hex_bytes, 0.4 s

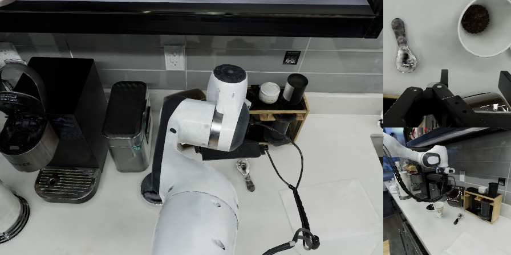R 69 783 497, -2 100 5, -100 -2 -8, 60. Camera 972, 0 79 61, 100 0 0

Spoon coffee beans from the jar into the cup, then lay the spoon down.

7FA7FB7FD7FE7FF7FE51F
